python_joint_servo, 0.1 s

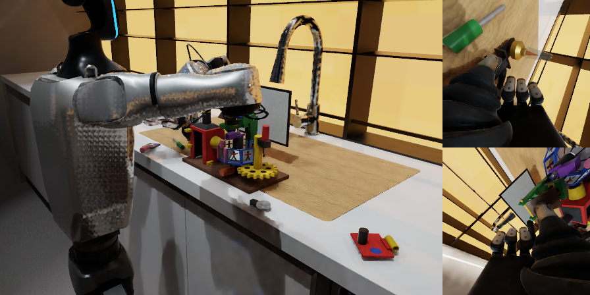R joints -86 -61 82 -42 -52 45 33, 335 -13 212, 69 0 -73, -52 -70 -49, 24, tips -6 -76 142, -4 -116 143, 3 -82 91, 19 -84 92, 32 -91 85. L joints -54 54 -67 15 75 9 -35, 418 242 26, 21 67 -71, 94 -33 -3, 14, tips -1 88 136, -1 117 138, 6 89 85, 19 95 85, 32 100 78. Camera -221 -670 378, 60 73 -33, 77 -64 0
right.servo_j([-1.507, -1.073, 1.428, -0.728, -0.905, 0.792, 0.581])
right.gripper.move(0.024)
right.move_thumb(-0.006, -0.076, 0.142)
right.move_index(-0.004, -0.116, 0.143)
right.move_middle(0.003, -0.082, 0.091)
right.move_ring(0.019, -0.084, 0.092)
right.move_little(0.032, -0.091, 0.085)
left.servo_j([-0.941, 0.948, -1.163, 0.262, 1.315, 0.149, -0.617])
left.gripper.move(0.014)
left.move_thumb(-0.001, 0.088, 0.136)
left.move_index(-0.001, 0.117, 0.138)
left.move_middle(0.006, 0.089, 0.085)
left.move_ring(0.019, 0.095, 0.085)
left.move_little(0.032, 0.100, 0.078)

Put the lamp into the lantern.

right.gripper.move(0.028)
right.move_index(-0.004, -0.115, 0.143)
left.servo_j([-0.950, 0.953, -1.154, 0.251, 1.321, 0.159, -0.621])
left.gripper.move(0.000)
left.move_ring(0.019, 0.095, 0.084)
